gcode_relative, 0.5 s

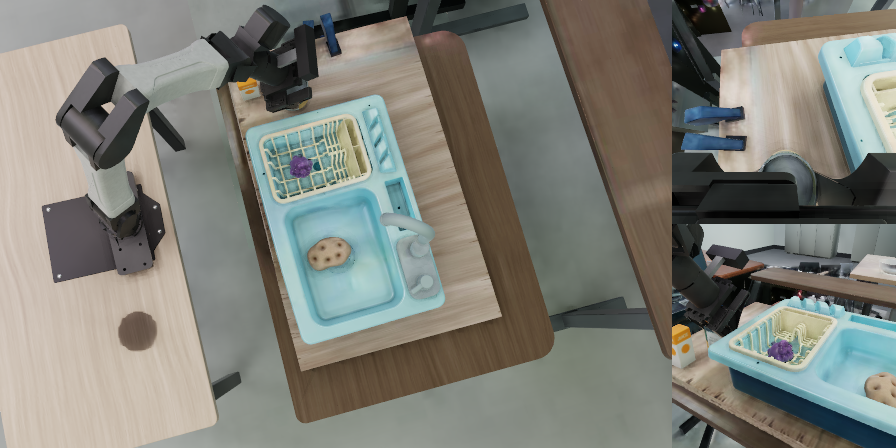R 382 173 33, 59 -10 -80, -16 -99 0, 65. Camera 343 -289 1224, 5 15 -99, 97 -26 1

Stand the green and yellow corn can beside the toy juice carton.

G91 G1 X0.6 Y0.3 Z1.5 A0.0 B-0.3 C0.0 S29.5
